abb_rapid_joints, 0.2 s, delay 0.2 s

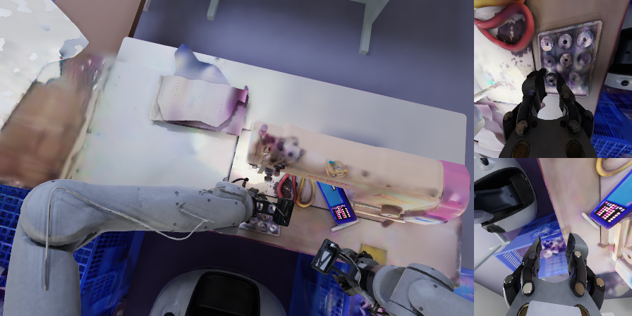R joints -125 32 112 -133 -5 -6 45, 279 -218 132, 7 20 -98, 94 -35 -1, 49. L joints 3 -65 23 -93 34 -10 -38, 390 12 21, 18 -34 -93, -98 3 -20, 18. Camera 297 90 916, 24 1 -97, 22 -97 5
T_ROB_R: MoveAbsJ [-125.1,32.1,111.7,-132.5,-5.1,-6.0,45.3], vmax, fine, tool0;
T_ROB_R: g_MoveTo 48.9;
T_ROB_L: MoveAbsJ [3.5,-65.2,23.3,-93.2,33.8,-9.9,-38.3], vmax, fine, tool0;
T_ROB_L: g_MoveTo 18.1;

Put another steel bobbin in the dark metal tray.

T_ROB_R: g_MoveTo 50.3;
T_ROB_L: MoveAbsJ [3.5,-65.4,23.3,-93.1,33.8,-9.8,-38.3], vmax, fine, tool0;
T_ROB_L: g_MoveTo 33.1;
